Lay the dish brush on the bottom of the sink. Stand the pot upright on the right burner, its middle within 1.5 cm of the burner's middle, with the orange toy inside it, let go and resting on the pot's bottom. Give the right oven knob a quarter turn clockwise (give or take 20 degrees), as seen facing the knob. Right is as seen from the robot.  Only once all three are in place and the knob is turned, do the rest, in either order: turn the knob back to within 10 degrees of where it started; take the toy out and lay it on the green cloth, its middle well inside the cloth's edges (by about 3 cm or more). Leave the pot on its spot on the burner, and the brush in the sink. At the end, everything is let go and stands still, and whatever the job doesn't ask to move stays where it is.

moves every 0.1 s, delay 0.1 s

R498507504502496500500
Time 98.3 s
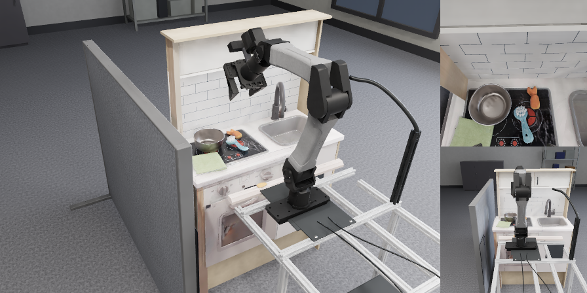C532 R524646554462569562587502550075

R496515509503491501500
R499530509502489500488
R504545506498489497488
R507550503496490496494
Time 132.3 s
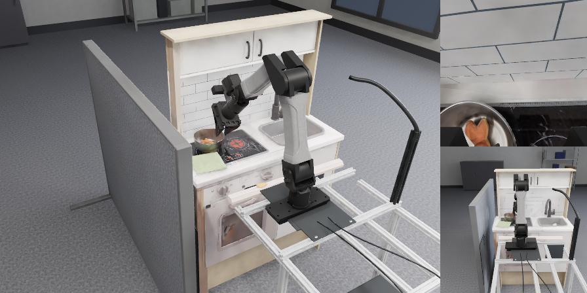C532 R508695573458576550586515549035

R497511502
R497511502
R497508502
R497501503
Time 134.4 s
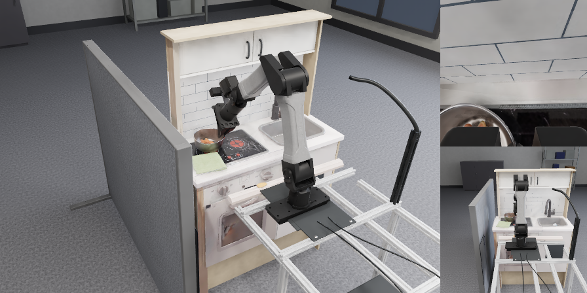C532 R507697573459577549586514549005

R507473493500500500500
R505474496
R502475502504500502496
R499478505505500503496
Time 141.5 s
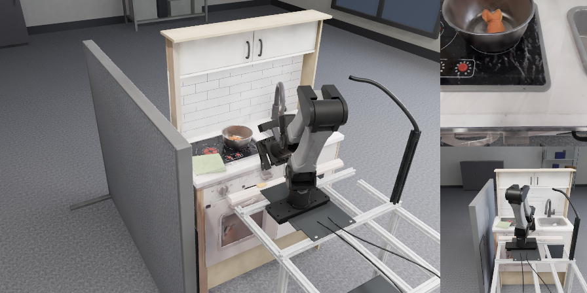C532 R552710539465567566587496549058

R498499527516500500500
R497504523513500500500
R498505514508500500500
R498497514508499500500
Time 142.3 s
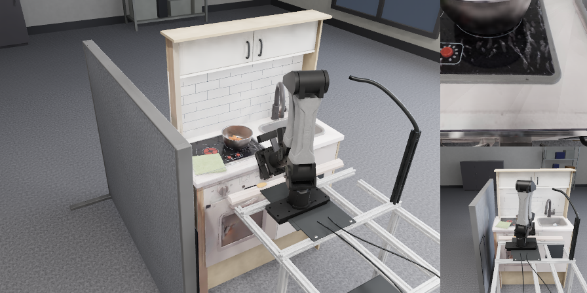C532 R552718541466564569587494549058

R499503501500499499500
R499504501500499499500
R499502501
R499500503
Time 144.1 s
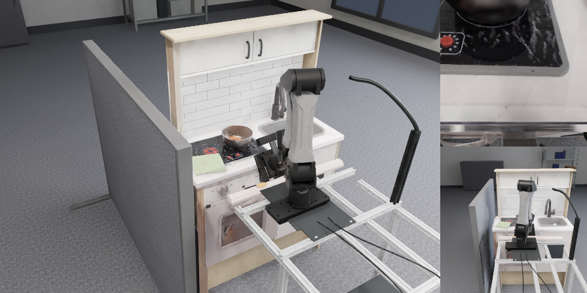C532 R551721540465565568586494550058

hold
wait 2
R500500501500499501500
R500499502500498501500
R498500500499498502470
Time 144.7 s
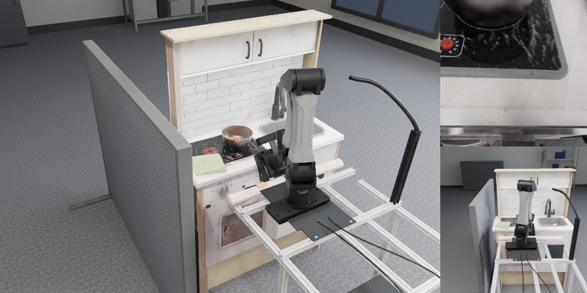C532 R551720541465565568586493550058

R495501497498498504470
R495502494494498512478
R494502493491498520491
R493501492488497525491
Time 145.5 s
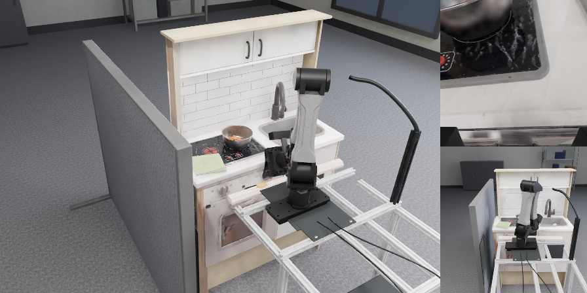C532 R551720542448560561584523549038

R491498491484498528490
R492498493485498527490
R493498494485499526490
R494499495489499519490
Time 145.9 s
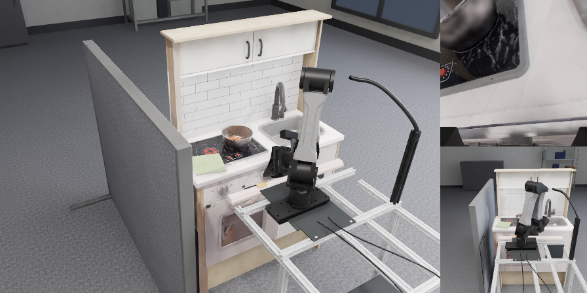C532 R551720542435554554576547545038

R495500496493500512490
R498502497495501505525
R501504499496502501525
R502504499500502495521
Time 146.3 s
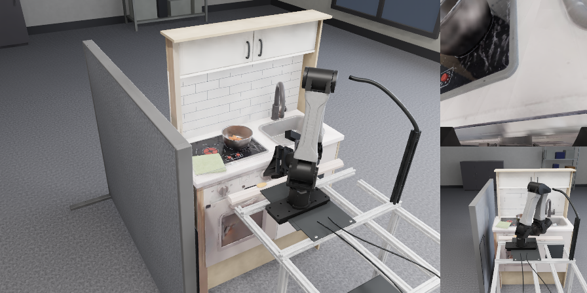C532 R552720542431550552572555542051

R503505497503502488500
R503504495506502484500
R502502496508501481500
R505501500510502480500
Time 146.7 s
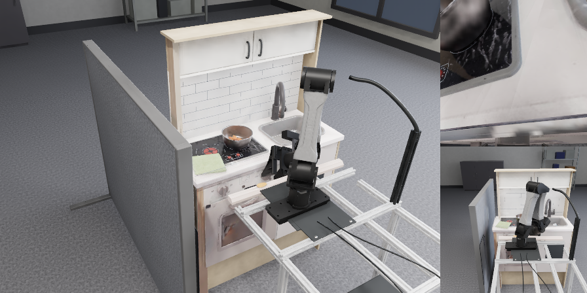C532 R552721542436555554577546544062

R506501501511503479500
R508501501511503478500
R509500501511503478500
R507499501510503481500
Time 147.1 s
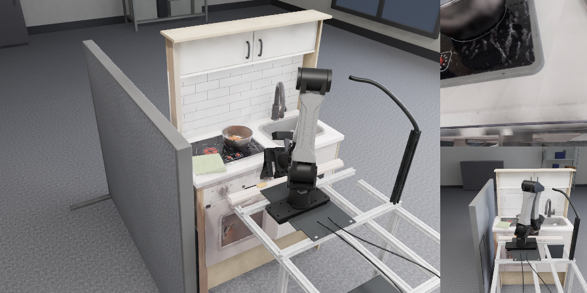C532 R552721541447561559584525549062

R504499500508502485500
R501500497506501488500
R502500497504501492500
R503500497503502495500
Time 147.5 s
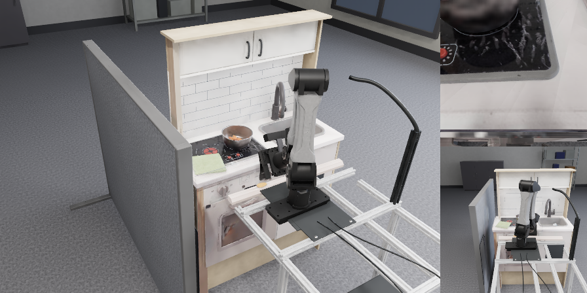C532 R551720541456564563585509551062

R504500497502502497500
R503501496
R501502494
R501502493
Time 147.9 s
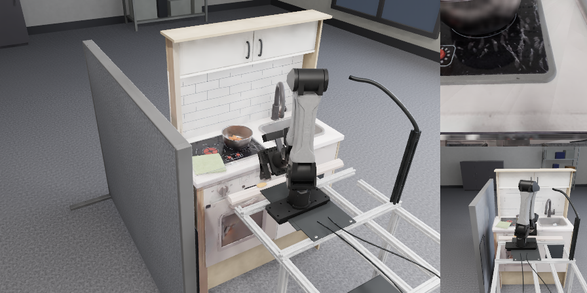C532 R552720542459563566586504550062

R500503493
R500502496
R500501498
hold
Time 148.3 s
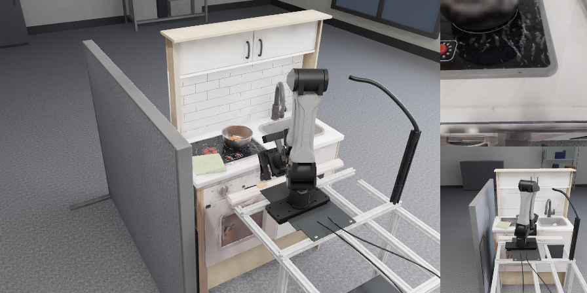C532 R552720541459563566586504550062

hold
R500501499499500500460
R500501500499500500460
R500500500499500500460
R500500500499500500478
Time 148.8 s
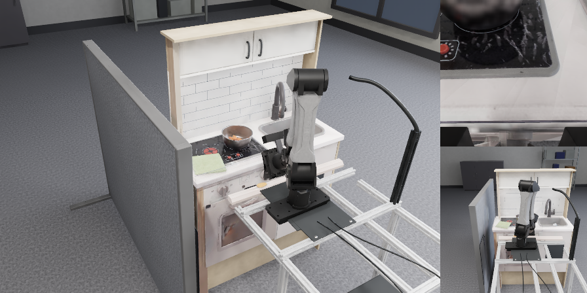C532 R552720541459563565586504550021

R501500501500501500495
hold
hold
hold
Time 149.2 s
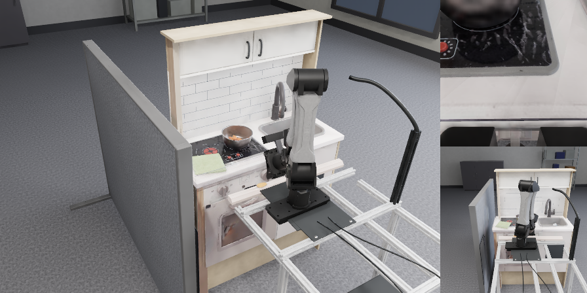C532 R552720541459564565586503550008

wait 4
R497499500499499502540
R494499498498498504540
R492499498496498511540
R491498498493497517525
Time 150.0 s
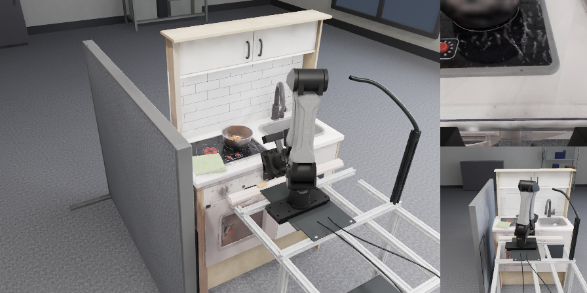C532 R552720540458564565586505551045

R492498500491498521511
R492501497489498523506
R490503492487497524500
R489503489486497524500
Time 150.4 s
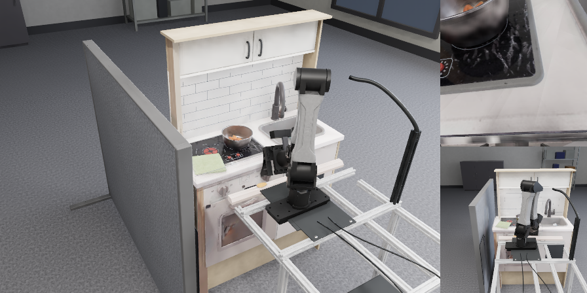C532 R552719543449558563585522548060

R489501490487497524500
R489500491487497525500
R492502492488498522500
R494503494489499519500
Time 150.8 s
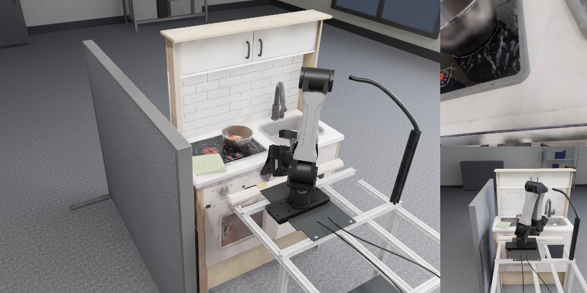C532 R551719544437552558578544545060

R496503494491499515500
R496502494493499511500
R496501494495499507500
R496500494496499505500
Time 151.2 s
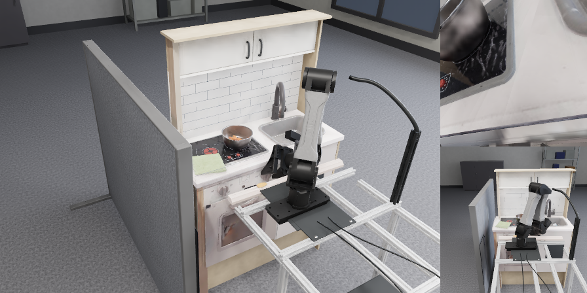C532 R551720544432548555572556541060

R496501494497499504500
R497501495497499503500
R498501496498499503500
R498501497498500502500
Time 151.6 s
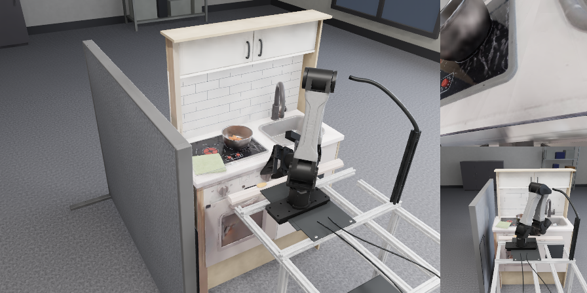C532 R550720543430547554571558541060

R499502498
R500501498
hold
hold
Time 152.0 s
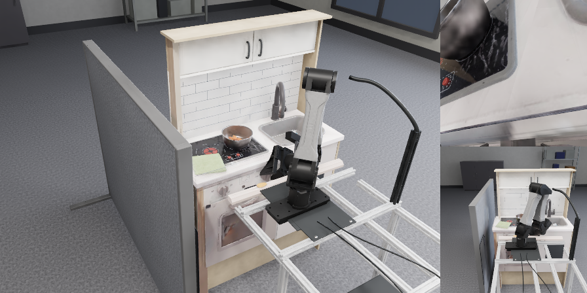C532 R550720542430547553570559540060

hold
hold
R502502501500500498469
R504503502501501497469
R505503503505501490478
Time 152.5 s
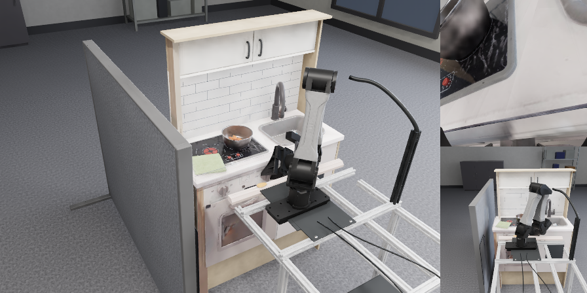C532 R550720542430547553570559539044

R504502502509500483491
R505501503513501477491
R508501506516502471491
R510501507516502470490
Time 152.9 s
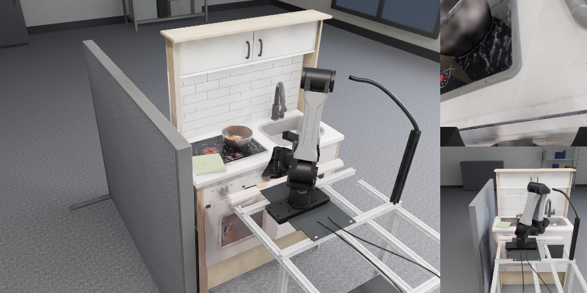C532 R551721543436552557577548543038

R511500506516502470490
R511501504513502470490
R512501503512502469490
R510500502511502470490
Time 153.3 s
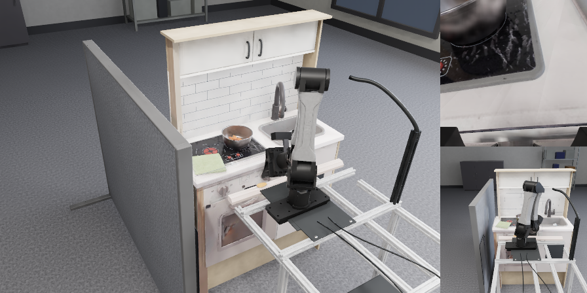C532 R551721543450558564585522548038

R509500501511501470490
R507500500508500479490
R505500499504500487490
R500500497501498495525
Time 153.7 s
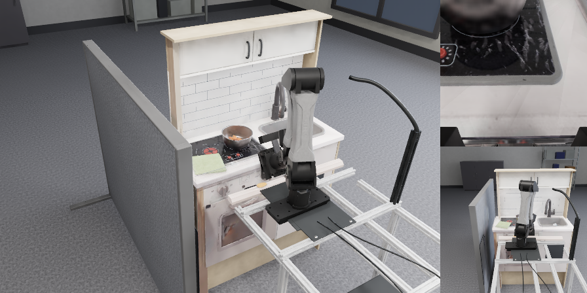C532 R551720543462562569587499549038

R495499495500496499526
R495499495500496499521
R496498496498497507500
R496497496495497515500
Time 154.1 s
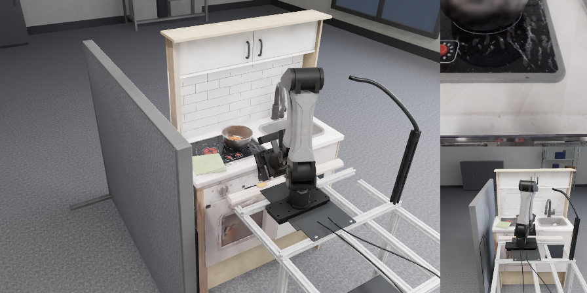C532 R551721542462563568587499550063

R496497496492497521500
R494497497491497524500
R489496495489495525500
R487497491486495526500
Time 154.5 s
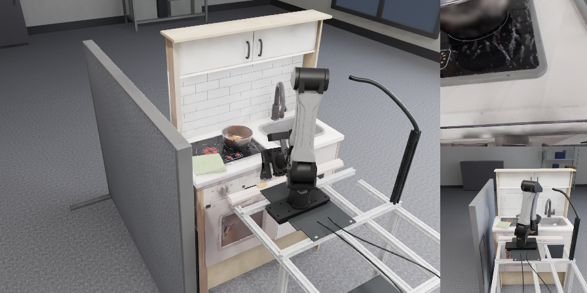C532 R552720542452559565586517548063

R488497490484495526500
R489498490484495526500
R492500490485497522500
R494501491486498518500
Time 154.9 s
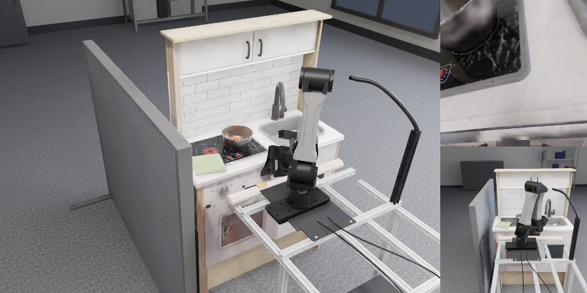C532 R552720543438554557578542545063

R496501493488499515500
R497500495492499510500
R497500496495499506500
R496499496498498504500
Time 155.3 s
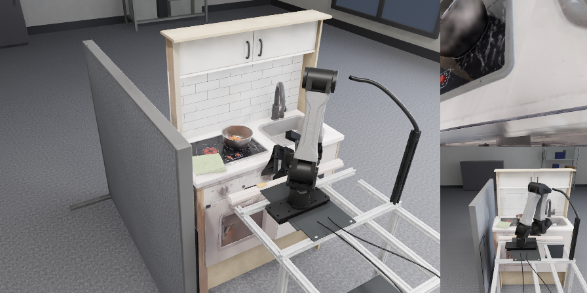C532 R551720542431550552572557540063

R497500498
hold
hold
R501500502
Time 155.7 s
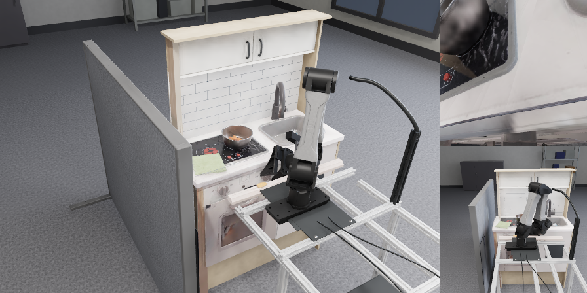C532 R550720541429549550569560539063

hold
hold
hold
hold
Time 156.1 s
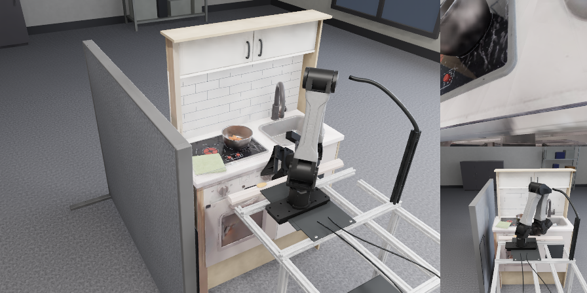C532 R550720541429549550569560540063

hold
R502501501500501498466
R504502502499502497466
R505503503503502490478
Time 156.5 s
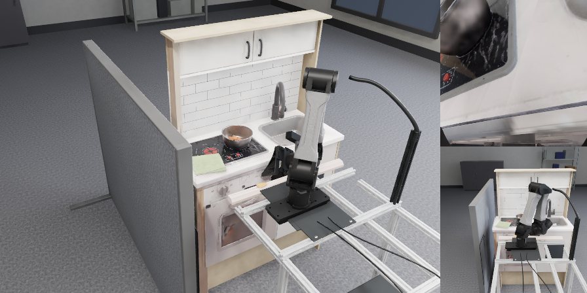C532 R551720541429549550570559540044

R503501502507502484491
R505501502512502477491
R506500503514502473491
R507500503514502473490
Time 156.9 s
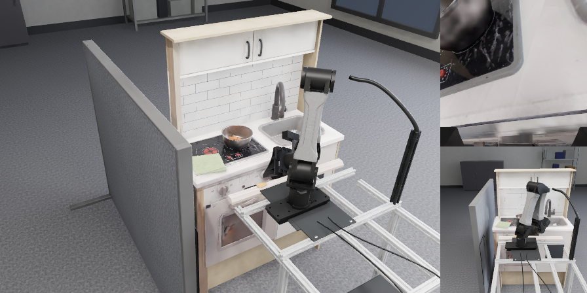C532 R551721541436554554576547544038

R508500503515503472490
R509500503515503472490
R511500503514503471490
R508499502511502475490
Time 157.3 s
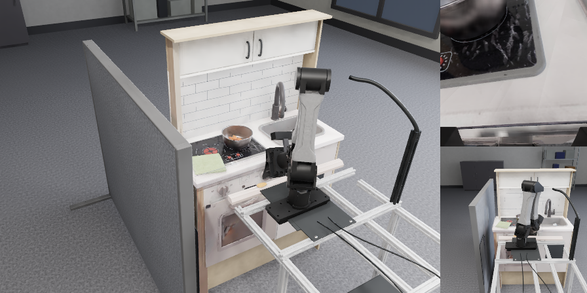C532 R551721542450561561585521549038

R505499500509501478490
R503499499508500481490
R502499498506500486490
R502499498504500491490
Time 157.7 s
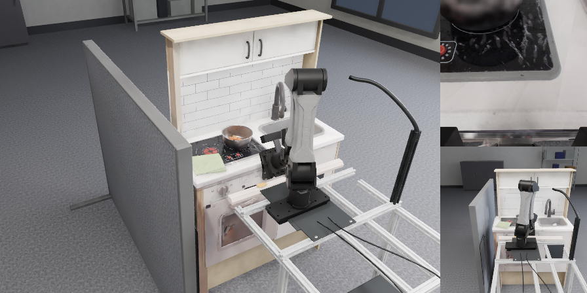C532 R552721542461564566587501550038

R502499498502500494490
R502499498502500496490
R502499498502500496490
R501499498502499497490
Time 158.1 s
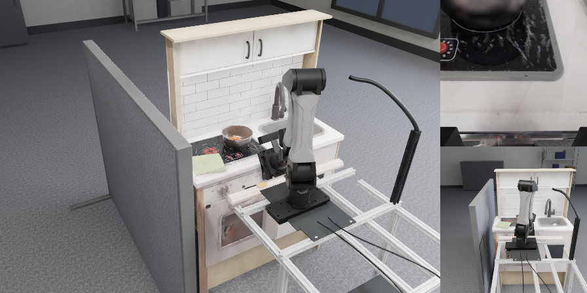C532 R552721542463565567587497550038

R501499498502499497490
R502499498501499497490
R502499498
R502499498
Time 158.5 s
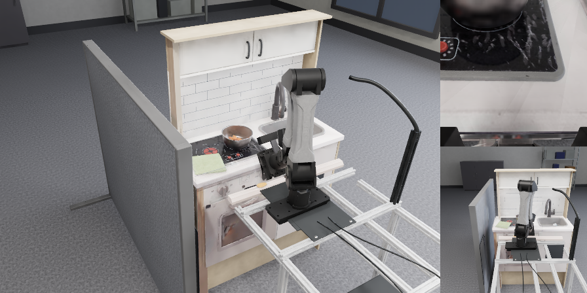C532 R552721542465565567587496550038

R501499498
R501499498
R501499498
R501499498
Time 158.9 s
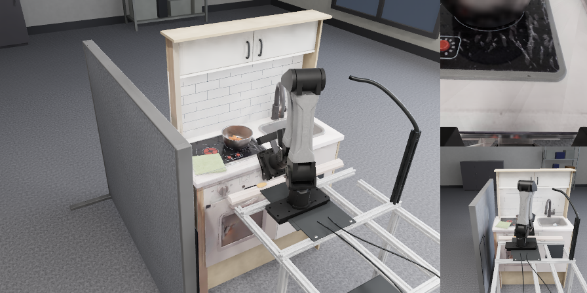C532 R552721542465565567586494551038

R500502494498500500525
R500505490496499500525
R500495489495500501521
R500482494496501502500
